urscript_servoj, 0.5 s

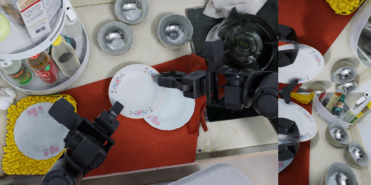R joints -17 -30 20 -107 -79 59 -15, 473 -39 58, 45 65 -61, 38 -76 -53, 14. L joints 7 31 -19 -131 104 12 68, 395 100 55, 56 -28 -78, 46 -67 58, 13. Camera 158 64 1044, 27 -4 -96, -13 -99 0
servoj([-0.3006, -0.5253, 0.3416, -1.8693, -1.3762, 1.0221, -0.2582]) # right
rq_move(217) # right
servoj([0.1239, 0.5399, -0.3378, -2.2898, 1.8232, 0.2151, 1.1823]) # left
rq_move(220) # left

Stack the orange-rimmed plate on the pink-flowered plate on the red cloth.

servoj([0.2023, -0.4904, 0.1123, -2.2336, -1.3260, 0.7680, -0.4504]) # right
rq_move(255) # right
servoj([-0.0786, 0.6443, -0.4043, -2.1750, 1.9795, 0.5033, 1.0720]) # left
rq_move(255) # left
